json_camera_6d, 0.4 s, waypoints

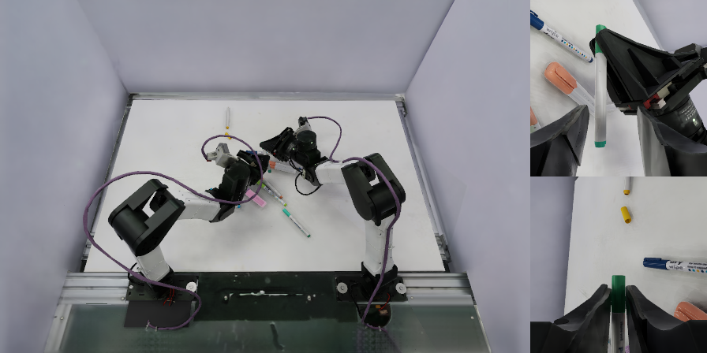R 5 -110 1055, -64 -48 60, 49 35 80, 11. L -13 -48 993, 27 -67 69, 49 -52 -69, 47. Camera 954, 1 -50 -87
{"right": {"position": [0.005, -0.110, 1.055], "rotation": [0.596, -0.803, -0.014, 0.490, 0.350, 0.799], "gripper": 0.011}, "left": {"position": [-0.013, -0.048, 0.993], "rotation": [-0.827, -0.529, -0.190, 0.494, -0.523, -0.695], "gripper": 0.047}}

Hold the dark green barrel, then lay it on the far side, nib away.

{"right": {"position": [0.005, -0.110, 1.055], "rotation": [0.595, -0.804, -0.013, 0.489, 0.349, 0.799], "gripper": 0.000}, "left": {"position": [-0.002, -0.041, 1.011], "rotation": [-0.823, -0.533, -0.198, 0.510, -0.538, -0.671], "gripper": 0.047}}
